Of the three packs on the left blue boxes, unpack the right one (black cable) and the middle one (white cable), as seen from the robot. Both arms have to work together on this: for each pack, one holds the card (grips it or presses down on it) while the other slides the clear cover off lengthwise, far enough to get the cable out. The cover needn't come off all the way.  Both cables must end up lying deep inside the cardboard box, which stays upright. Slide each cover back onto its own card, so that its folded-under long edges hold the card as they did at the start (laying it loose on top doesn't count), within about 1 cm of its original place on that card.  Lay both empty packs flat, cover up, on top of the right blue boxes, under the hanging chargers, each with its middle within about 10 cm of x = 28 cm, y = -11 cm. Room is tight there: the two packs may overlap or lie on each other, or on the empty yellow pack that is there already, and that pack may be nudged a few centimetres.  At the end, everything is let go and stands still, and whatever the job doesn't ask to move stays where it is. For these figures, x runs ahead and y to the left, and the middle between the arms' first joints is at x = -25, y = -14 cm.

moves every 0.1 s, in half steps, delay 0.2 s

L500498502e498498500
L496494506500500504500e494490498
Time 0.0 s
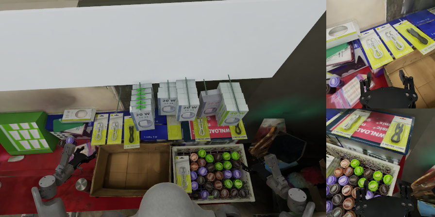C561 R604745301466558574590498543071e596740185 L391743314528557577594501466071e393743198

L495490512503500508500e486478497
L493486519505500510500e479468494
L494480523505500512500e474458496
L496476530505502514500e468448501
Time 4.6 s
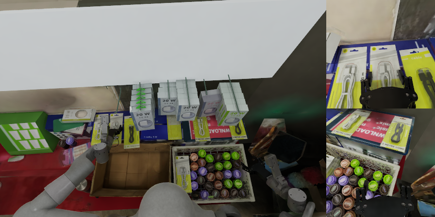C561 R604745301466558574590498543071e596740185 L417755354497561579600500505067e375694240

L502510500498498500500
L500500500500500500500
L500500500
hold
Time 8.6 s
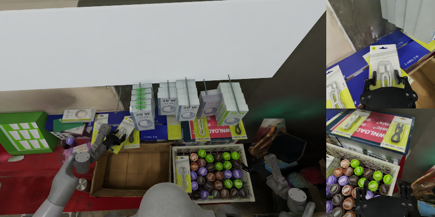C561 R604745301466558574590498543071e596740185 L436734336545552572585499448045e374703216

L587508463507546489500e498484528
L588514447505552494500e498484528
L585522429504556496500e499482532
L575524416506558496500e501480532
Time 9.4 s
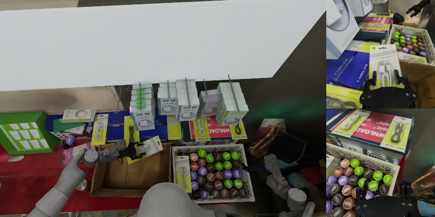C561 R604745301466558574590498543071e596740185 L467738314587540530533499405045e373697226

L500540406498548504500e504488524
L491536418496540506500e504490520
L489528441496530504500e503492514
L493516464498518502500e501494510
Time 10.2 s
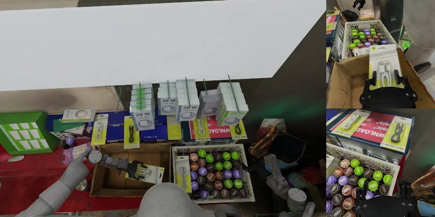C561 R604745301466558574590498543071e596740185 L468748285588544482480500402045e374693233

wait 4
R490500505502496500500e502500502
R467502515506484502500e509500509
R432502530510470503500e518502519
R401502536516458505500e524502528
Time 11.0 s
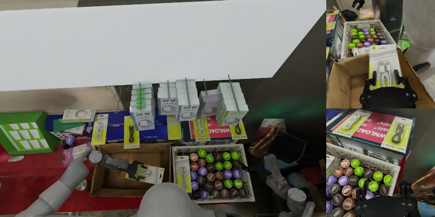C561 R603745301464557574589498545071e597740186 L469749285588544481479500402045e374693233

R375498536523448506500e529502534
R356494530525442510500e533500539
R347490516527440514500e538498543
R346486501530440518500e536496545
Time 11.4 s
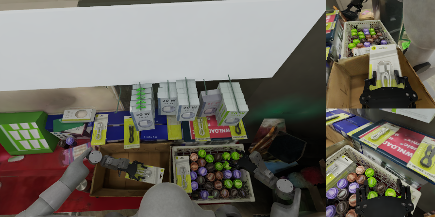C561 R581745308440545565571493570071e602740191 L469749285588544481479500402045e374693233

R354482484528444522500e534494545
R367480471526450524500e532492544
R389480463522456522500e529490540
R408482459518462523500e527488538
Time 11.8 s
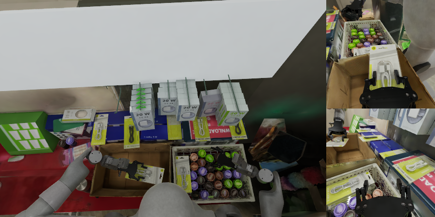C561 R550741306412523542539483591071e608739199 L469749285588544481479500402045e374693233

R431484463516470521500e523490532
R454488472511480515500e516492523
R475492484505488508500e509494513
R489498493e504498506
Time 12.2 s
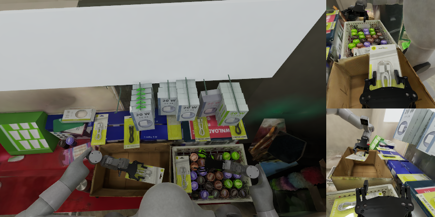C561 R533738298402504521519475595071e613738206 L469749285588544481479500402045e374693233

R498500498
hold
hold
hold
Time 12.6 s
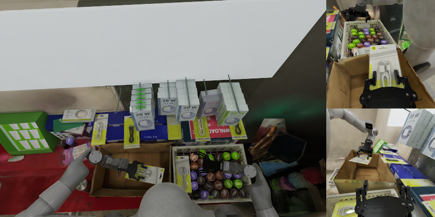C561 R531737297401502517516474595071e614737208 L469749285588544481479500402045e374693233

R498502502504500500500e498502502
R489506509512500495500e501506510
R475508518523500492500e502510522
R462506521537498489500e505512536
R452504522547496486500e506512546
R443496515557490487500e506510554
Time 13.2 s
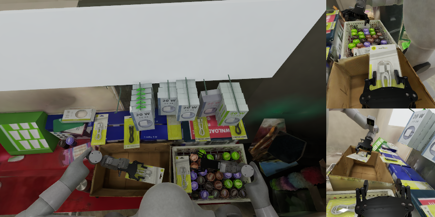C561 R527739299402505518515462591071e614738211 L469749285588544481479500402045e374693233

R436490503563484489500e507508560
R435488491565480489500e507504562
R436486475565474491500e509498561
R438488459564468493500e509494561
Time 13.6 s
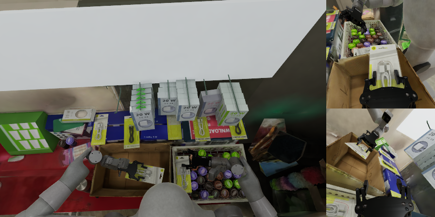C561 R517740302401507514505432573071e615740219 L469749285588544481479500402045e374693233

R448496448560466493500e507490558
R461502441552464494500e506488552
R473508440544464494500e506486546
R484512447534468495500e505486538
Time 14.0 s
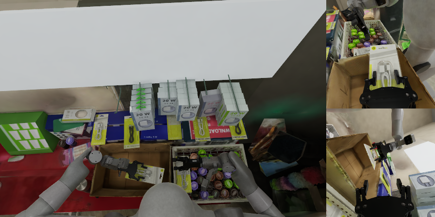C561 R505740292401512495487406530071e617739232 L469749285588544481479500402045e374693233

R491512459524476494500e504488528
R496508478514486497500e501494516
R499500490506494500500e500498506
hold
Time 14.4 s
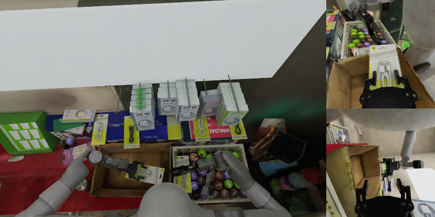C561 R501743282404518478480402506071e618737238 L469749285588544481479500402045e374693233

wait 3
R496498500e498502506
R486498503498496502500e494504521
R472498504496492506500e487508543
R463500509496488506500e483506560
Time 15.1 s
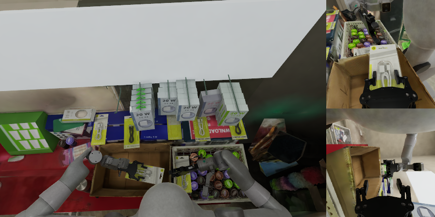C561 R501743282405519477480402505071e617737240 L469749285588544481479500402045e374693233

R459504509498484504500e478502572
R459506509500484500500e476494576
R464510507502486498500e480488572
R472510506502488496500e483484558
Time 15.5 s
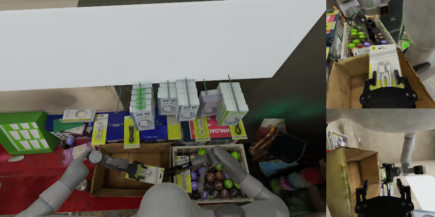C561 R495744282406515469482402507071e615738249 L469749285588544481479500402045e374693233

R482508505502492496500e487488539
R492502505e493494519
hold
hold
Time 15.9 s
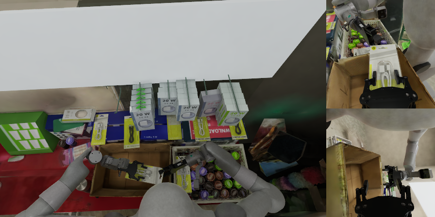C561 R489746283410517461480402505071e612735260 L469749285588544481479500402045e374693233

hold
hold
R498500500500500500460
R498500500500500500460
R500500500500500500460
